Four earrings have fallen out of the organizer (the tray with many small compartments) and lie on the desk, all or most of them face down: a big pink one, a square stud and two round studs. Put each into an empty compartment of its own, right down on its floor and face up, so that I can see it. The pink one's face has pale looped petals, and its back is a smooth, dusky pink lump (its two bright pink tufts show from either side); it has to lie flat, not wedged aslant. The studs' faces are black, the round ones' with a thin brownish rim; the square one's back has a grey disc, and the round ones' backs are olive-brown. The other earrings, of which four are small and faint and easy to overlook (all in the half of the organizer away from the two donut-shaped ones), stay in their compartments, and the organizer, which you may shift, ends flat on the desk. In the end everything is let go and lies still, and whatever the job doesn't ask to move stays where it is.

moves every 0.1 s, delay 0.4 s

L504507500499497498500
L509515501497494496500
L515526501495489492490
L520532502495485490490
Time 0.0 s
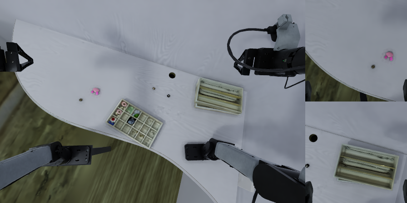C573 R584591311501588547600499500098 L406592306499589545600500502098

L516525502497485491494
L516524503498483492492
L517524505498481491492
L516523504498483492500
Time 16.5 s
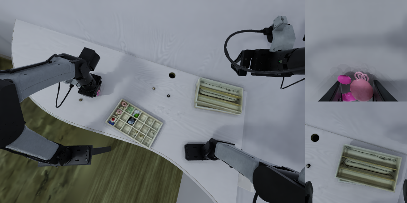C573 R582592311499588547600500501098 L441666311499600500528500596033

L499501497499500500507
L499501498
L499501498
L499501498
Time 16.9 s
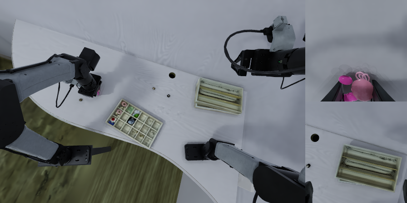C573 R582592311499588547600500501098 L441666311499600501528500596030

L500501498
L500501498
L500501498
L500500498
L500500498
L501490496501500498500
L502479495503500496500
L505465494506500492500
L510452498509500488500
L513451501510500487500
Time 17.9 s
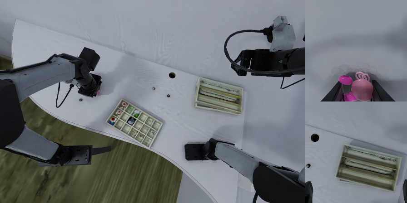C573 R582592311499588547600500501098 L441666311499600501528500596030

R493502502503498502500 L517466503512500483500
R485504504505496503500 L521483504513501480500
R472506508510492506500 L528496508515501478500
R460504514515488509500 L535498518518502476500
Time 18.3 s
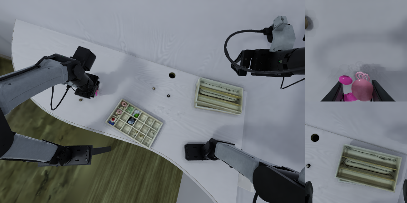C573 R582592311499588547600500501098 L442658308505600505527494596030

R467500515514490509500 L531493526517502480500
R465498517516490511500 L532487528519502480500
R461498519517488512500 L533483526521503479500
R464499515515489511500 L528484521518502482500
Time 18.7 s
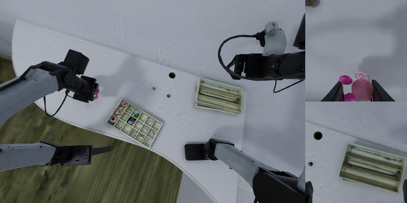C573 R578596310496587549600502506098 L445656304519598511526485595030

R460495515516488512500 L528475518519503480500
R458494516517487514500 L531467519521505478500
R463494514514488512500 L527467517519505481500
R461494512514487513500 L527460516519506480500
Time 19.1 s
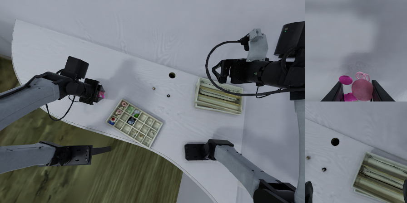C573 R568600312483581556598508517098 L451659305534592519523472593030

R457492511515486514500 L528455515520507479500
R461493507513487513500 L525458512518506481500
R458491504513486513500 L525456511518507481500
R456489503514485514500 L526454510519508480500
